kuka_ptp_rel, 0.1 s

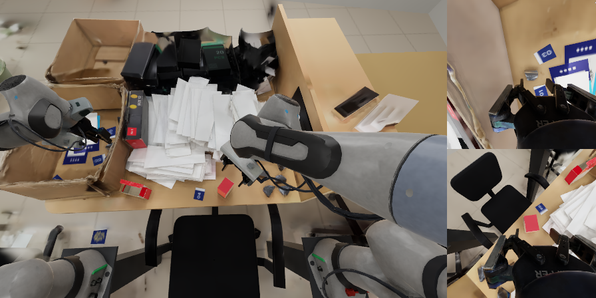R joints -72 -11 111 -139 53 126 47, 293 -80 133, -35 37 -86, 73 68 0, 80. L joints 20 12 -16 -138 -7 149 19, 487 463 73, -2 -11 -99, 15 98 -12, 62. Camera 124 -26 793, 40 -4 -92, -4 -100 3

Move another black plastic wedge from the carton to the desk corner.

R: PTP_REL {A1 -0.44, A2 -0.77, A3 0.57, A4 0.36, A5 0.39, A6 -0.49, A7 -0.69}
R: GRIP(78.9)
L: PTP_REL {A1 -0.09, A2 0.46, A3 0.05, A4 0.12, A5 0.15, A6 0.34, A7 -0.14}
L: GRIP(62.4)
